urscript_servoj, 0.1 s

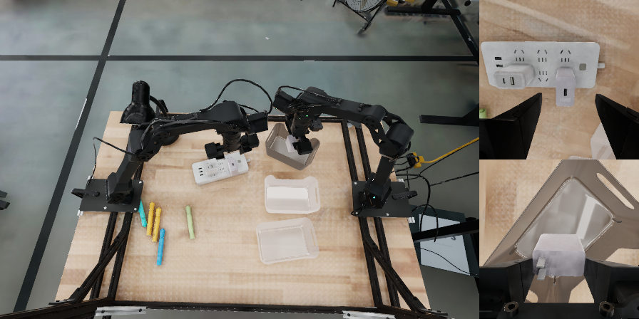R joints -37 109 86 -70 0 130, 206 -182 100, -2 -4 -100, 98 22 -3, 50. L joints 19 126 120 -84 0 -90, 127 54 134, 2 1 -100, 30 -95 -1, 55. Camera -262 26 923, 43 0 -90, 2 -100 1
servoj([-0.6428, 1.8963, 1.5052, -1.2211, -0.0039, 2.2740]) # right
rq_move(94) # right
servoj([0.3263, 2.1933, 2.0887, -1.4625, -0.0084, -1.5704]) # left
rq_move(81) # left

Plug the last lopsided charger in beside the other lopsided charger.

servoj([-0.6430, 1.8918, 1.5299, -1.2524, -0.0038, 2.2730]) # right
rq_move(229) # right
rq_move(80) # left
